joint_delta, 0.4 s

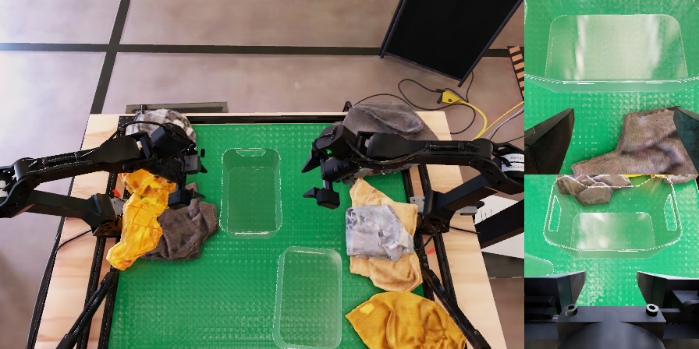R joints -18 81 56 -29 -11 166, 79 -96 145, -1 60 -80, 100 0 -1, 66. L joints 26 66 44 -36 15 21, 82 182 136, -1 -59 -81, -100 1 1, 69. Camera -303 23 1024, 42 0 -91, -1 -100 0

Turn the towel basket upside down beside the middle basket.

R504533476557499499501 L491516464554494493501
